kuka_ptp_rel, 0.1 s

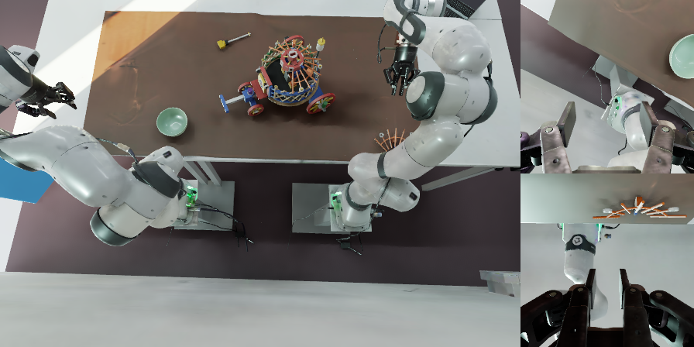R joints -38 18 31 -99 -13 61 -4, 378 -517 196, -80 1 -59, 0 -100 -1, 26. L joints 37 -46 9 -129 5 84 17, 168 651 368, 1 -1 -100, 51 -86 1, 66. Camera -219 11 1142, 25 1 -97, 3 -100 0

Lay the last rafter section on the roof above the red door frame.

R: PTP_REL {A1 -0.20, A2 1.08, A3 -0.69, A4 -0.58, A5 -0.91, A6 0.72, A7 -0.61}
R: GRIP(25.7)
L: GRIP(66.0)
